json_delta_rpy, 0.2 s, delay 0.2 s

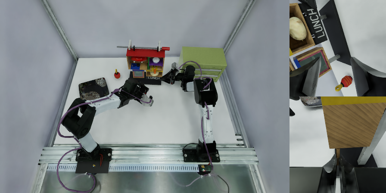R 494 -96 80, 11 99 1, 99 -11 5, 6. L 388 40 115, 56 -56 -61, -52 34 -78, 58. Camera -174 2 951, 51 1 -86, 1 -100 -1

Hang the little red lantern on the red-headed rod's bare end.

{"right": {"position": {"x": -0.1, "y": -0.1, "z": -0.5}, "grip": 0.26}}
